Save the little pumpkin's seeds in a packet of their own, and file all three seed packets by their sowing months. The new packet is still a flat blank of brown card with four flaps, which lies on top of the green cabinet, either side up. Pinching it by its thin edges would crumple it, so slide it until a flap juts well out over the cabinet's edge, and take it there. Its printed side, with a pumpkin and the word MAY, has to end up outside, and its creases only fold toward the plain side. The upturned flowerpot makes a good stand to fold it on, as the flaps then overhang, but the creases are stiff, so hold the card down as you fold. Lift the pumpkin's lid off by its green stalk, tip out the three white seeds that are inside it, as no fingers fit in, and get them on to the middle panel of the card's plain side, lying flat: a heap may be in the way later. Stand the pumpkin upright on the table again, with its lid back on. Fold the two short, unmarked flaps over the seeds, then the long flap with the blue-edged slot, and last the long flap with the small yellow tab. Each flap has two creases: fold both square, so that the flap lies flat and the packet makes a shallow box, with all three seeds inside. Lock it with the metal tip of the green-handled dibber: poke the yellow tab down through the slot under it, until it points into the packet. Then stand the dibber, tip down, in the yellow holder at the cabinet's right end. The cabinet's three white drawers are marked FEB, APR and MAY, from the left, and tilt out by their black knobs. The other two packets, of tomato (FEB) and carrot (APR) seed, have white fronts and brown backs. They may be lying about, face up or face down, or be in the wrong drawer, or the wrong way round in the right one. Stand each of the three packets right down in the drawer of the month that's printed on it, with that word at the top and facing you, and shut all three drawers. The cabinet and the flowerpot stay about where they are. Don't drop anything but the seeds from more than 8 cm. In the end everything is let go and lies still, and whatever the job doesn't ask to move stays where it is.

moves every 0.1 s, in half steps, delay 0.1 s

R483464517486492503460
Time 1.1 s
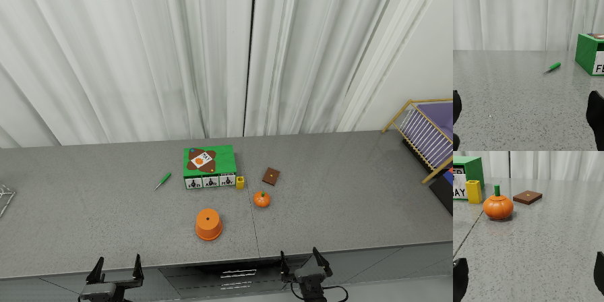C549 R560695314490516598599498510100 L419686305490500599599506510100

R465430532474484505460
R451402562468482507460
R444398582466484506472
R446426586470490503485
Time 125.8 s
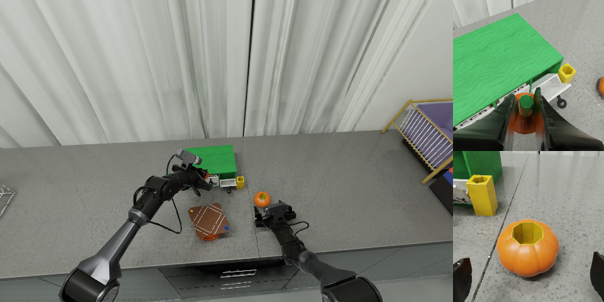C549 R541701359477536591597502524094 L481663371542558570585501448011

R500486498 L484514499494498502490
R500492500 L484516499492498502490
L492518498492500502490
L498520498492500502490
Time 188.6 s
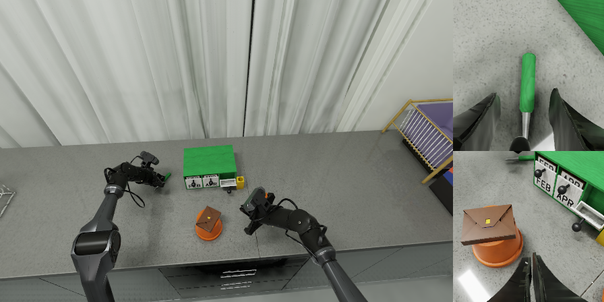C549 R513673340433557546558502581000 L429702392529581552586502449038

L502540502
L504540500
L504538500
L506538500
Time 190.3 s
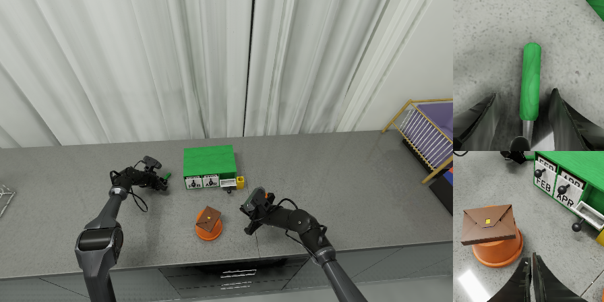C549 R513673340433557546558502581000 L430711393528581551587501450038

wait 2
R482486503494506502540 L500500500500500500462
R466474506490512506540 L500500500500500500462
R454466510486516507530 L500500500500500500478
R453470512484518507511 L500500500500500500487
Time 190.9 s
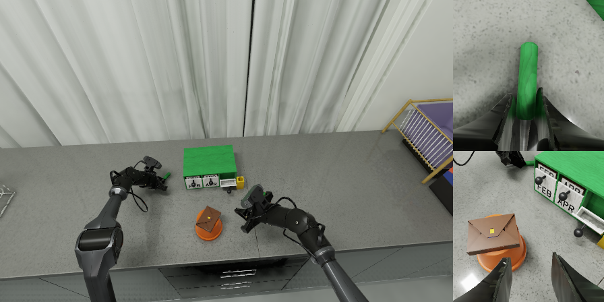C549 R509669340433557547560506579035 L430711393528581551587501450014

R453472516482520505500 L500500500500500500487
R453470518484522505500 L500500500500500500487
R451466520484522505500
R449464522486522505500
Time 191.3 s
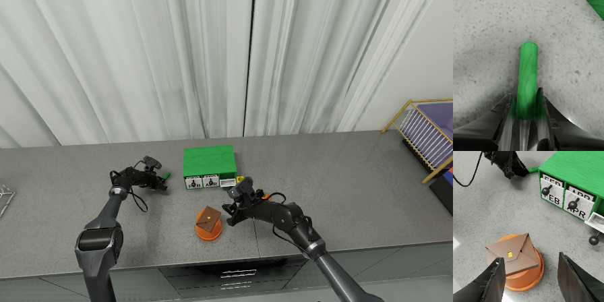C549 R501663340435559547567517572041 L430711393528581551587501450014

R447460522486522507500 L500474498
R445458522486524507500 L500448498
R439450521484526507500 L508432498510490504490
R435444523484528507500 L516426501520480509490
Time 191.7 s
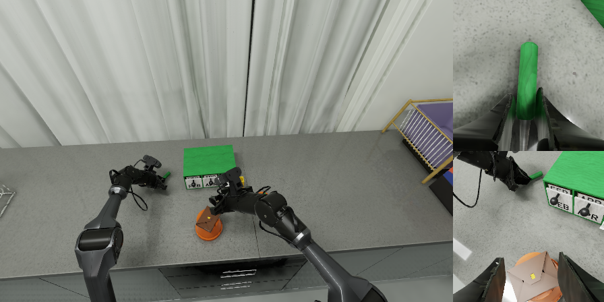C549 R491657342437562547574529560041 L430708393528582551587501451014

R437440523484530509500 L526430501532476509490
R439438523486530509500 L530436503538474508490
R461454518494522506500 L516454505530482505490
R487470515502514502500 L520448501534484502490
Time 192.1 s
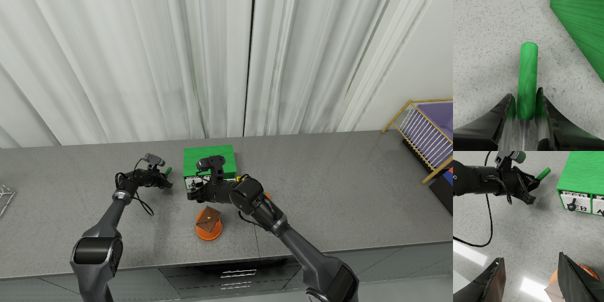C549 R478649344441567546580541544041 L435700392518575563592510462014

R503480514510508498500 L528438497542486502490
R507480514514504499500 L542424490550488498490
R507478512514504499500 L551416486552492494490
R507478512514504499500 L534430494542496496490
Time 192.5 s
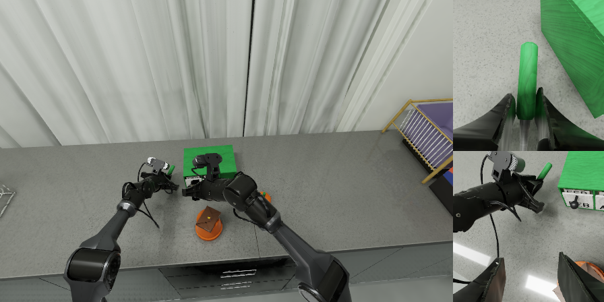C549 R477649344443568546582542540041 L441694388514563576594515470014

R506480510512502501500 L533430489542500494490
R504484508510502500500 L537426482544502494490
R502486504506500502500 L533432483540502494490
R502490502 L535428478542502490490
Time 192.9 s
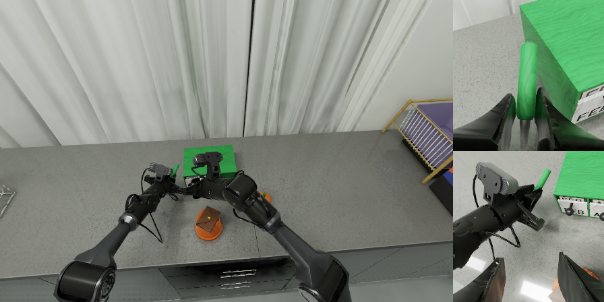C549 R478648346444567549583539541041 L448686383516548586595515474014

R502492500 L537426470545504488490
R500494498 L535432474540504492490
R500494498 L539430470540508490490
R500496498 L542428462543512488490
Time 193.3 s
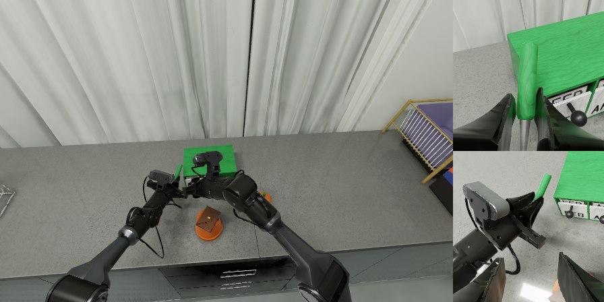C549 R478647346444566550582539541041 L453679376520533592596512475014

L538434464539510488490
L542434458539514486490
L546432452539518486490
L544438454535518486490
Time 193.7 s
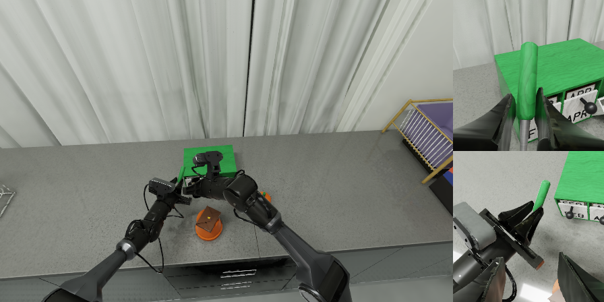C549 R478647346444566550582539542041 L459673368526518595596508472014

L546440448535520484490
L544444446535520484490
L542446448533520483490
L534456465527516489490
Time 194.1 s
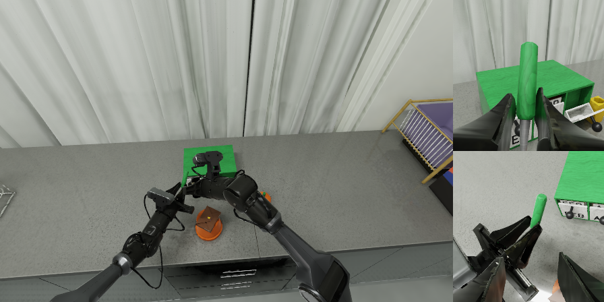C549 R478647346444566550582539542041 L464667359535504594594503465014

L529460471522514491490
L529466471520514493490
L527468471520514493490
L525470475518514493490
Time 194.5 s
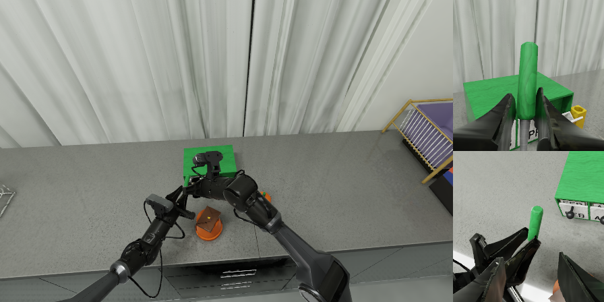C549 R478647346443566550582539542041 L467664353540496592592501460014

L525472479518512493490
L525474481516512495490
L523476483516512495490
L521476483516512495490
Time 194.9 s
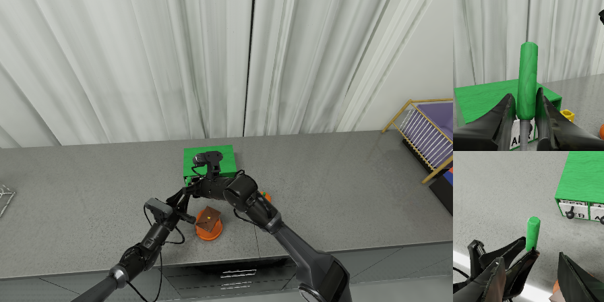C549 R477647346443566550582539542041 L468662350543491590590499457014

L523476483516512495490
L521478487514510497490
L518482493512508499490
L516484497512506499490
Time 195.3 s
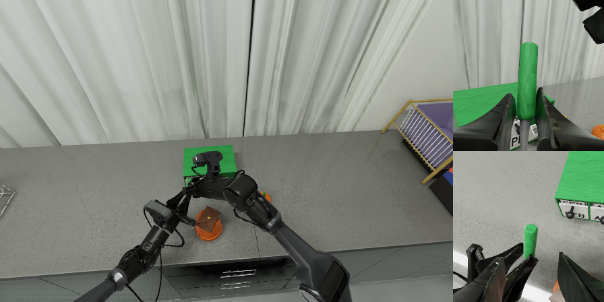C549 R477647346443566550582539542041 L469661347545488589589498454014

L516486499510506498490
L514484499510506498490
L514486501510504498490
L512488501510504500490
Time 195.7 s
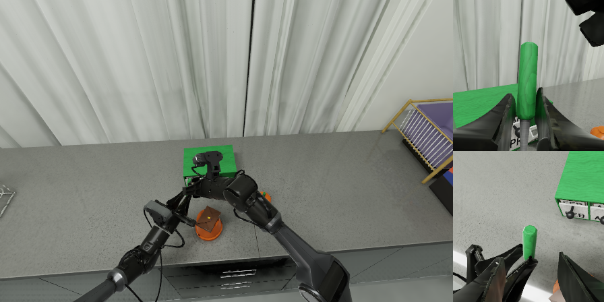C549 R477647346443566550582539542041 L470660347546487588589498454014

L510494502506502500490
L506498504
L502498504
hold
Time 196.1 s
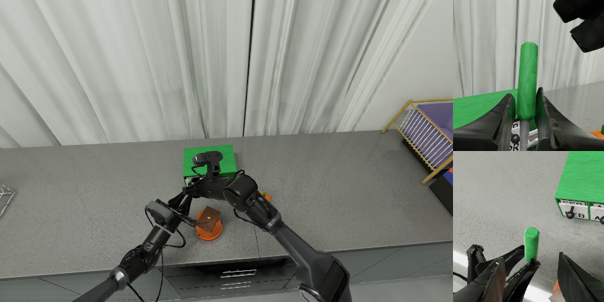C549 R477647346443566550582539542041 L471659347547484587588499452014

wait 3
R494510510
R485520517502502500500
R487520517
R483528521
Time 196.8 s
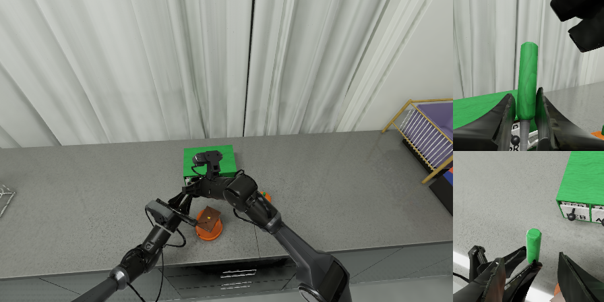C549 R477646346442564550581540542041 L471658347547484587588499452014

R483536523
R483538523
R487532519
R489528518
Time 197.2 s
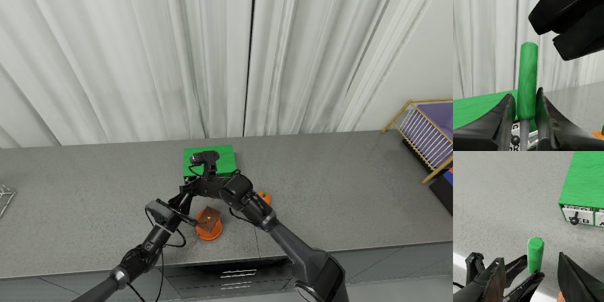C549 R474649349442564551581540542041 L471658347547484587588499452014

R489526518
R489526518
R489524518
R491520518
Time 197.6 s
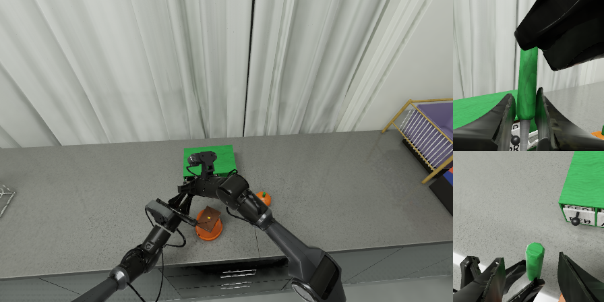C549 R473651350443565550582540542041 L471658347547484587588499452014

R493516514
R498512510
R500506508
R500506508
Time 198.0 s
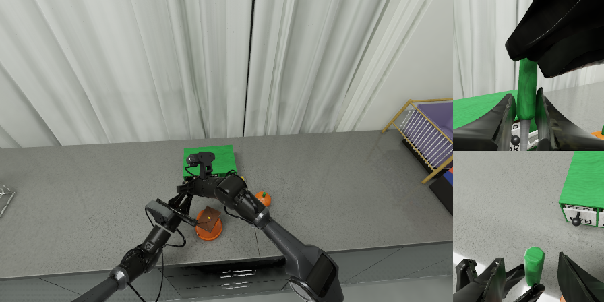C549 R472653351443565550582540542041 L471658347547484587588499452014

R500506508
R500506508
R502506508
R502504506
R502502504
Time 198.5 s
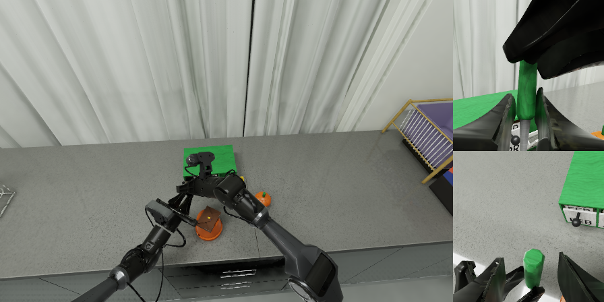C549 R471653352443565550582540542041 L471658347547484587588499452014

hold
hold
hold
R500502500500500500460
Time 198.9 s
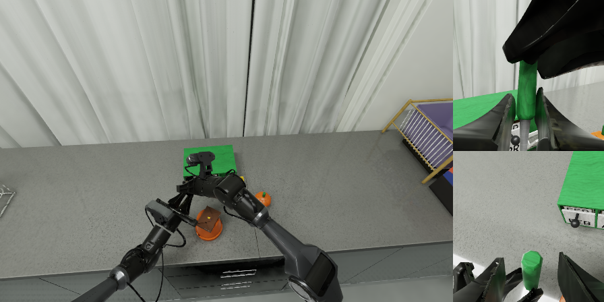C549 R472653352443565551582539541041 L471658347547484587588499452014

R500502500500500500460
R500502500500500500474
R500502498500500500485
R500502498500500500485
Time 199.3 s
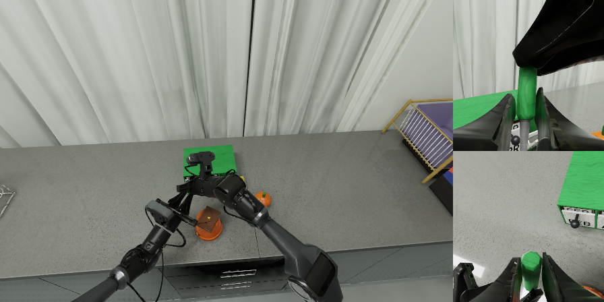C549 R472653352443565551582539541015 L471658347547484587588499452014

R500502498500500500485
hold
hold
hold
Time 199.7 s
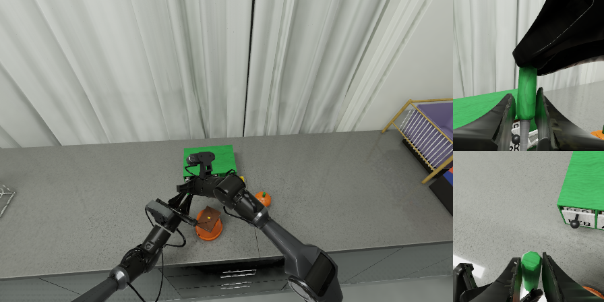C549 R472654352443565551582539541015 L471659347547484587588500452014

hold
L500498498500502500529
L502498498500502500529
L500498498500500500521
R500496498
R500494498
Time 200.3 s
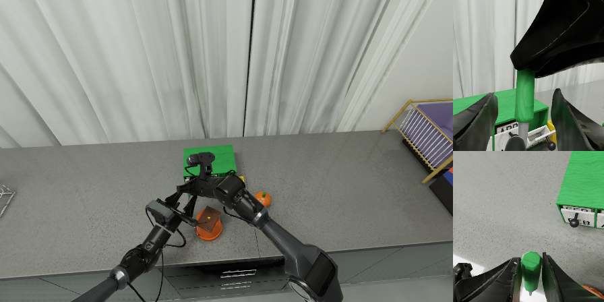C549 R472654352444565551582539541015 L471659347548484587588500452042

R500496498
R500496500
R500496500 L485506475
R500496500 L472512451
R500496500 L453522466496490510500
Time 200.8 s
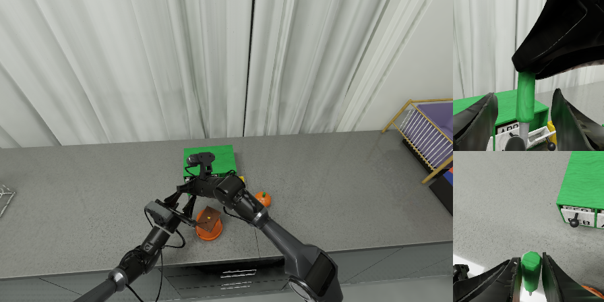C549 R472654352444565551582539541015 L470658345547484587588500452042

L440528495491478518500
R515506485514498493490 L437532529485470527500
R531514471527498483490 L436538549479466531500
R540520464537498480490 L441538557475468533500
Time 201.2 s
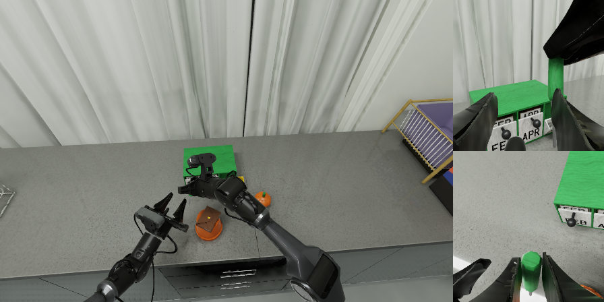C549 R474655351445565553583536542015 L461661344538491592592506462042

R540524464541500478490 L447536558473470533500
R540528466543500478490 L458542552466480535500
R539532468543500476490 L466550549460486536500
R527544477533500481490 L488544536461500532500
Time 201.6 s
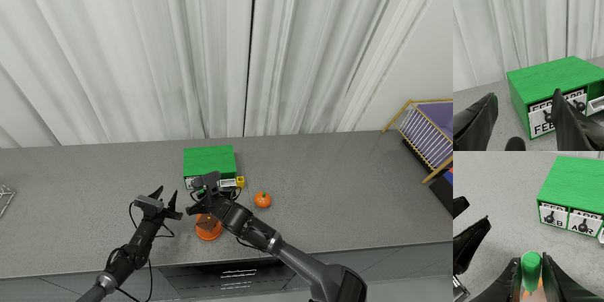C549 R481658343452558566586515550015 L453664353523509597595518475042

R517556489523500485490 L509538526463512530500
R506546500512500491490 L521532515467522523500
R502532506506500492490 L528526505469522523500
R502518506504500494490 L516524501479520513500
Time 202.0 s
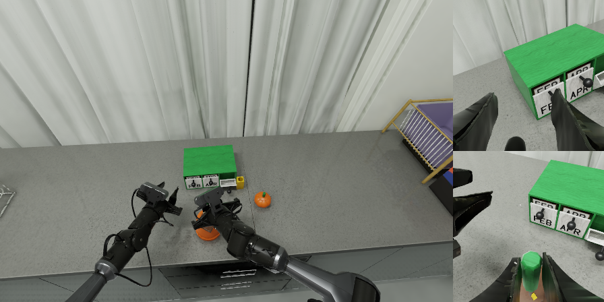C549 R484663340454552572586505551015 L454667357525530592591525467042

R502516506502502492490 L512526499481516513500
R504518508502502492490 L514520499488520507500
R504520508502502490490 L524518497484528507500
R502520506500502492490 L538518490480538509500
